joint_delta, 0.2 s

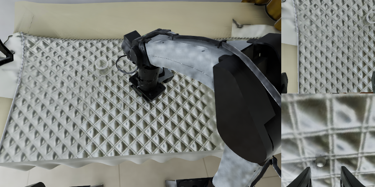R joints 29 114 79 -58 -2 80, 303 -53 23, -6 1 -100, -77 -64 4, 34. L joints 13 78 97 -84 7 12, 276 278 293, 45 -1 -89, -1 -100 1, 98. Camera 57 -6 556, 44 -5 -90, -6 -100 3

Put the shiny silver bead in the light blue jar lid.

R498492494526521504499 L500500500500500500501
